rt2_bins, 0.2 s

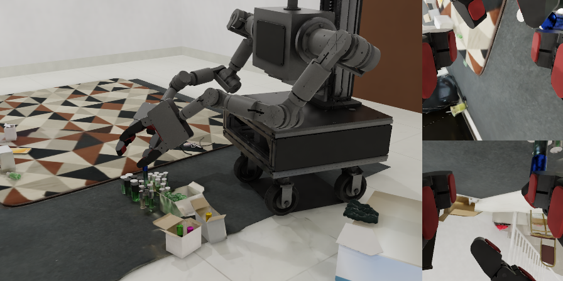R 615 -215 194, 61 62 -49, -75 66 -10, 106. L 621 -166 233, 57 -56 -61, -38 48 -79, 106. Camera 941 1679 947, -32 -88 -34, -94 34 0

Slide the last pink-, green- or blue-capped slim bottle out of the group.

0 129 129 128 128 128 128 0 129 128 128 128 128 128 1
